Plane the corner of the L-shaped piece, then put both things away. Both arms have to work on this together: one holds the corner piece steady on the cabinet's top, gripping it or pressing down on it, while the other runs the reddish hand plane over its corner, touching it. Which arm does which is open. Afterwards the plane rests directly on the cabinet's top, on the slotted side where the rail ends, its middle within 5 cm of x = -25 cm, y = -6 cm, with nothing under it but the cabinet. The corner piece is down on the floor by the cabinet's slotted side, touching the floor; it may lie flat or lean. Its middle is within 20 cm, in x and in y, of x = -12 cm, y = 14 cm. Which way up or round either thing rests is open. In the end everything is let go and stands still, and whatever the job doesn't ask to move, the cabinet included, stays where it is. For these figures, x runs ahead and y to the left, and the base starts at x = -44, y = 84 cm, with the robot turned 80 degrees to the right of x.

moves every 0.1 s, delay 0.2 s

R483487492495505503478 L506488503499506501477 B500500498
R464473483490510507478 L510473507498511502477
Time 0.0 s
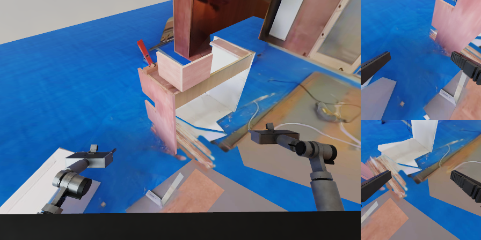C549 R597672383500567575600499500092e598632255 L404686366502567575600498499092e396635237 E500548

R458467482489511507487 L510469508498512502487
R457469481488511507500 L511469508499512502500
R458468481489511507500 L511468509499512502500
R458467481489511507500 L511469508498513502500
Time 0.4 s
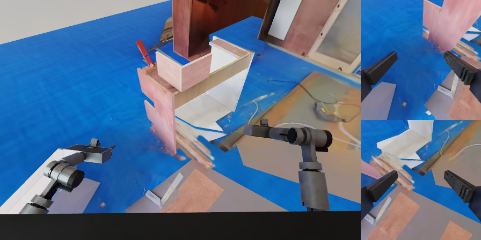C549 R583663376504577563599507485072e586630262 L409677367512569571599500484071e386633243 E500548

R457467482489511508500 L511468508498513502500
R457466482489511508500 L511468508499512502500
R457466481489511508500 L512469508499512501500
R458467481489511507500 L511469508498513502500
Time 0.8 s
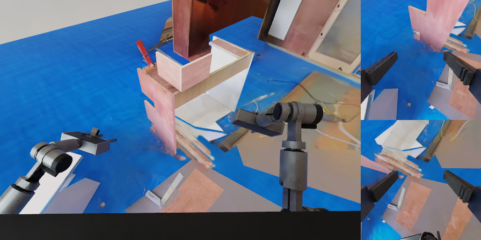C549 R566649367505588548593514466071e569622274 L414665370523572565594502465070e375627254 E500548

R458468481489511507500 L512468508498513502500
R457466482490511508500 L512467509499512501500
R458468480489511507500 L512468508499512502500
R459467481488511507500 L512467508499513502500
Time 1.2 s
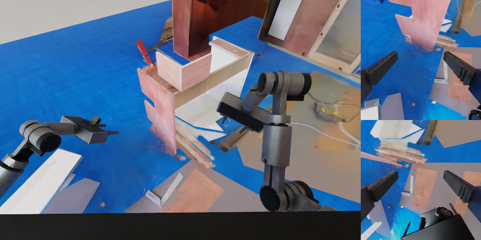C549 R548636359502595531583516447071e555608285 L420653373534575557585502448070e367619268 E500548

R459467481489511508500 L512466509499513502500
R459467482490511507500 L512468508498512502500
R459467481489511507500 L512468507498512501500
R459466481489511508500 L512468507498512501500
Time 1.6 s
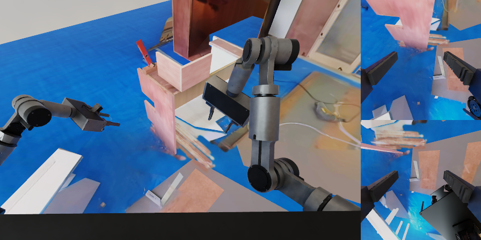C549 R530622350495599514570513430071e545592291 L425641376542578548573502432070e365608281 E500548

R459466481489510507500e495462505 L513468507498513502500
R460468480491511508500 L512468507499513502500e509454519
R477478490492505503500e502466502 L507478504500506501500e506464505
R477478490491505503500e500465500 L507478504499506501500e509464506
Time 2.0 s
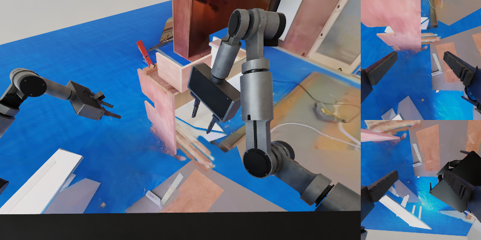C549 R513611342484599501554510417071e541581294 L431631379547580536559501419070e366598293 E500548

R482482493492505502500e501467501 L505484503499506501500e508469504
R477477491491505502500e498466499 L507478505500507501500e510465507
R482482493493504502500e498476499 L505484502499506501500
R494491498497500499500e500486500 L501491502
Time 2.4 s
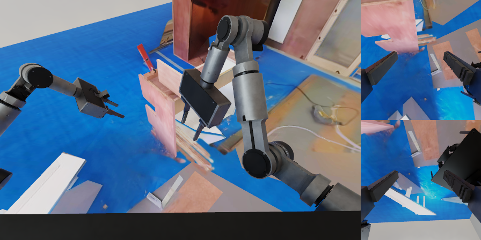C549 R503614337478597492546504411071e540581293 L434634380550582530551501414070e369595297 E500548

R500496500 L500496500
R500498500e500504500 L500497500e501504500
Re500506500 L499498501e501505501
Re500506500 L499498501
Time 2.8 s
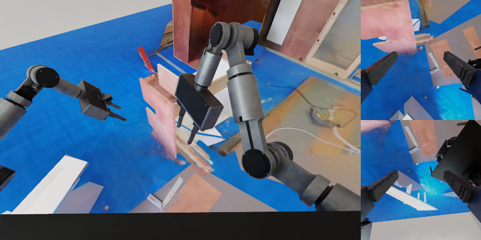C549 R500617336477597489544500410071e540581293 L435637380550582527548500412070e370595298 E500548

Re500506500
B504497502
B509495503
B513493504
B516491504
B516491505
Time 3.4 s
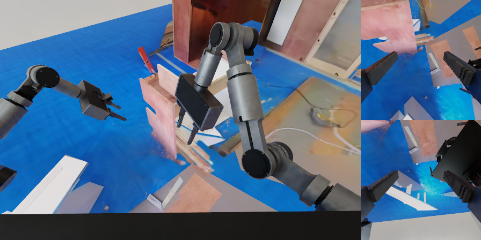C549 R500617336477597489544500410071e540581293 L435637381550582527548500412070e371595298 E500548

B516491505
B516491505
B516491504
B516491504
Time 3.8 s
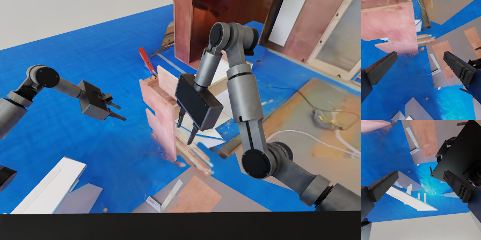C549 R500617336477597489544500410071e540581293 L435637381550582527548500412070e371595298 E500548

B516490504
B516490505
B516490505
B516491505
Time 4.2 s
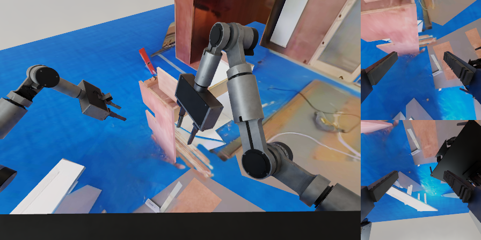C549 R500617336477597489544500410071e540581293 L435637381550582527548500412070e371595298 E500548

B516491505
B516491504
B516491504
B516491504
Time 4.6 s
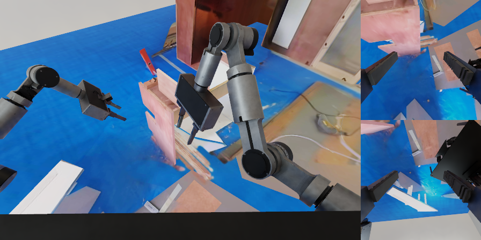C549 R500617336477597489544500410071e540581293 L435637381550582527548500412070e371595298 E500548

B516491505
B516490505
B516490505
B516490505
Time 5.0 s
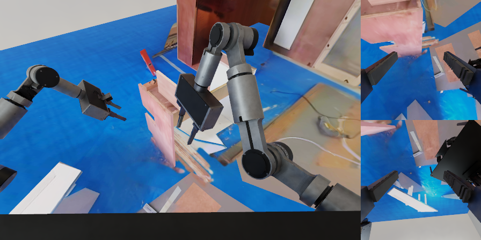C549 R500617336477597489544500410071e540581293 L435637381550582528548500412070e371595298 E500548

B516491504
B516491504
B516491504
B516491504
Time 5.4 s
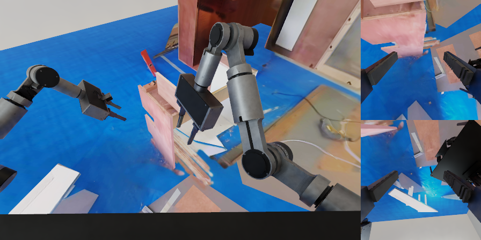C549 R500617336477597489544500410071e540581293 L435637381550582528548500412070e371595298 E500548

B516491505
B516491505
B516490505
B516490505
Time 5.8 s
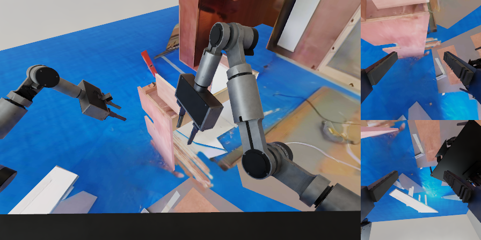C549 R500617336477597489544500410071e540581293 L435637381550582528548500412070e371595298 E500548

B516490504
B516491504
B516491504
B516491505
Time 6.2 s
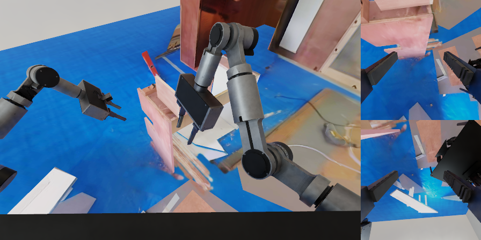C549 R500617336477597489544500410071e540581293 L435637381550582528548500412070e371595298 E500548

B516491505
B516491505
B516491505
B516490504
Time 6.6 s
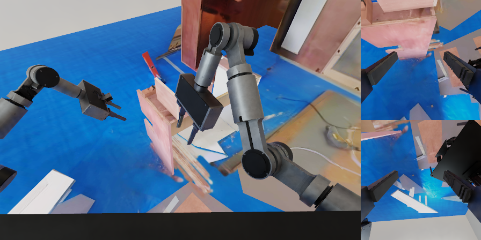C549 R500617336477597489544500410071e540581293 L435637381550582528548500412070e371595298 E500548

B516490504
B516490504
B516491505
B516491505
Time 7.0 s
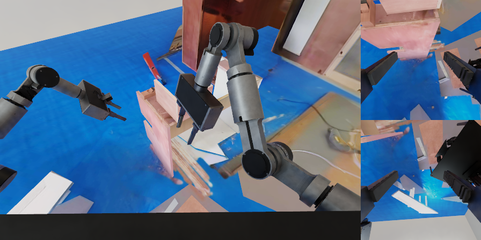C549 R500617336477597489544500410071e540581293 L435637381550582528548500412070e371595298 E500548

B516491505
B516491504
B516490504
B516490505
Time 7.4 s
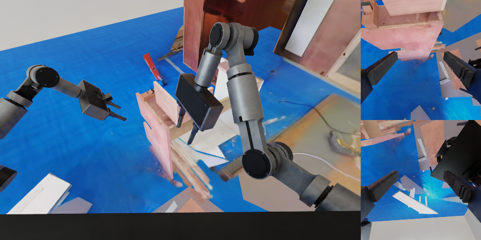C549 R500617336477597489544500410071e540581293 L435637381550582528548500412070e371595298 E500548

B516490505
B516491505
B516491505
B516491504
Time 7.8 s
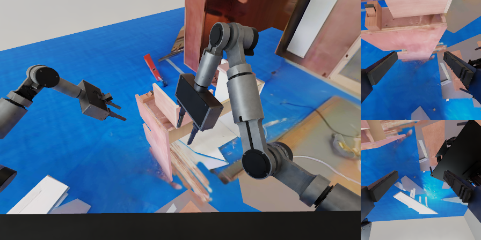C549 R500617336477597489544500410071e540581293 L435637381550582527548500412070e371595298 E500548

B516491504
B516491504
B516491505
B516490505
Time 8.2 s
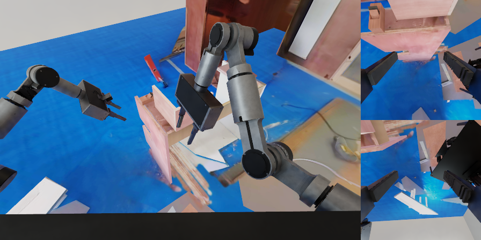C549 R500617336477597489544500410071e540581293 L435637381550582527548500412070e371595298 E500548

B516490505
B516490505
B516491504
B516491504
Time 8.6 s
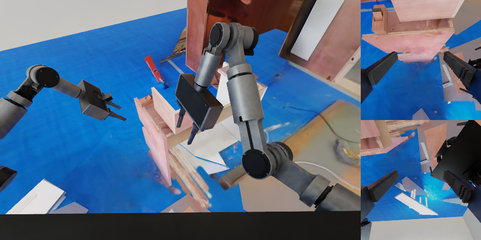C549 R500617336477597489544500410071e540581293 L435637381550582527548500412070e371595298 E500548

B516491504
B516491505
B516490505
B516490505
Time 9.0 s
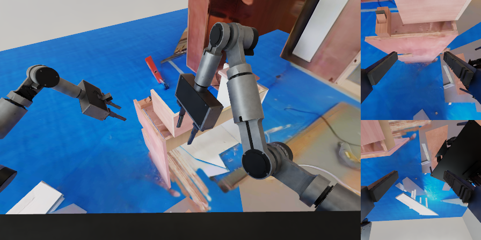C549 R500617336477597489544500410071e540581293 L435637381550582527548500412070e371595298 E500548

B516490504
B516491504
B516491504
B516491505
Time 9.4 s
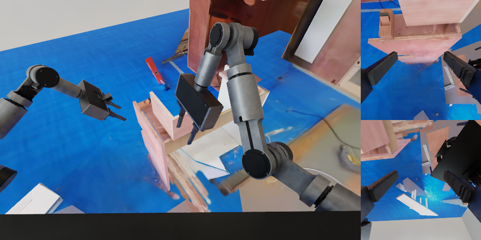C549 R500617336477597489544500410071e540581293 L435637381550582527548500412070e371595298 E500548

B516491505
B516491505
B516490505
B516490504
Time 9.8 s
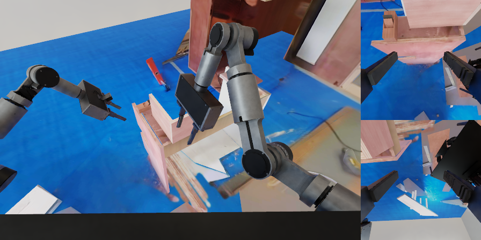C549 R500617336477597489544500410071e540581293 L435637381550582527548500412070e371595298 E500548

B516490504
B516491504
B516491505
B516491505
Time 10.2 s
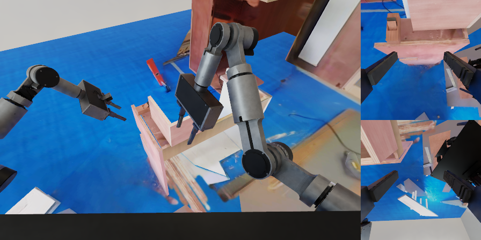C549 R500617336477597489544500410071e540581293 L435637381550582527548500412070e371595298 E500548

B516491505
B516490505
B516490504
B516490504
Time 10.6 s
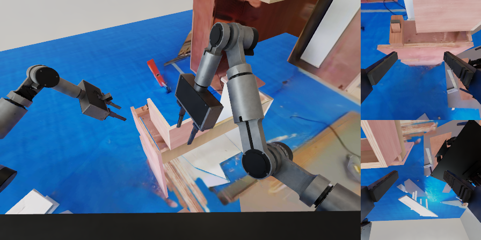C549 R500617336477597489544500410071e540581293 L435637381550582527548500412070e371595298 E500548

B516491504
B516491505
B515491505
B515491505
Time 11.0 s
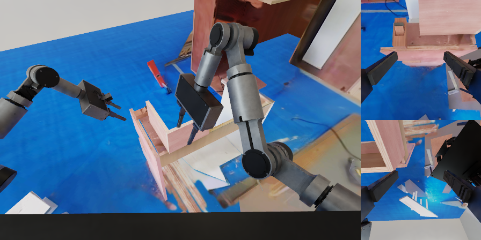C549 R500617336477597489544500410071e540581293 L435637381550582527548500412070e371595298 E500548

B515491505
B516491504
B516490504
B516490504
